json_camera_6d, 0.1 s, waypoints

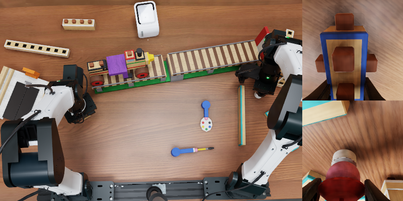R 406 -39 915, 21 45 87, 40 -85 34, 42. L -238 50 908, -1 31 95, 85 -50 17, 31. Camera 910, 1 -31 -95
{"right": {"position": [0.406, -0.039, 0.915], "rotation": [-0.892, -0.275, 0.360, 0.401, -0.849, 0.345], "gripper": 0.042}, "left": {"position": [-0.238, 0.050, 0.908], "rotation": [-0.529, -0.809, 0.255, 0.849, -0.499, 0.175], "gripper": 0.031}}

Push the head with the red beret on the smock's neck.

{"right": {"position": [0.364, -0.073, 0.876], "rotation": [-0.799, -0.543, 0.258, 0.593, -0.781, 0.194], "gripper": 0.000}, "left": {"position": [-0.239, 0.049, 0.907], "rotation": [-0.521, -0.815, 0.254, 0.853, -0.491, 0.175], "gripper": 0.000}}
